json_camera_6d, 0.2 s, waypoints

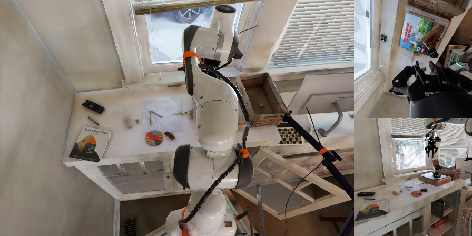R 139 -174 965, -4 52 86, 41 79 -46, 41. Camera 1013, 0 -54 -84
{"arm": {"position": [0.139, -0.174, 0.965], "rotation": [0.911, -0.331, 0.244, 0.409, 0.789, -0.457], "gripper": 0.041}}

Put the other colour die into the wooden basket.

{"arm": {"position": [0.022, -0.115, 1.014], "rotation": [0.883, -0.398, 0.248, 0.469, 0.748, -0.470], "gripper": 0.042}}
